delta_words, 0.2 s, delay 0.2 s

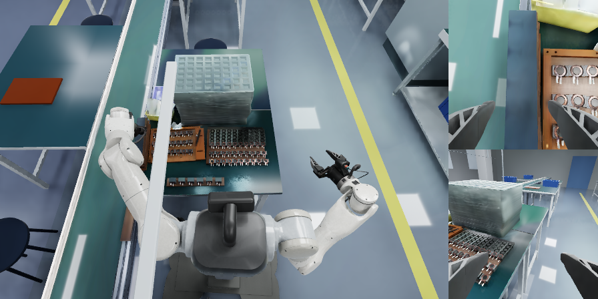R 431 920 505, -37 27 89, 92 -3 39, 82. L -449 1079 712, -3 94 34, 99 -1 10, 61. Camera 1204, 1 86 50, 100 -2 0

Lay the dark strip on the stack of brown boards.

L left 1 up 26 near 1 tipaway 0 open 1
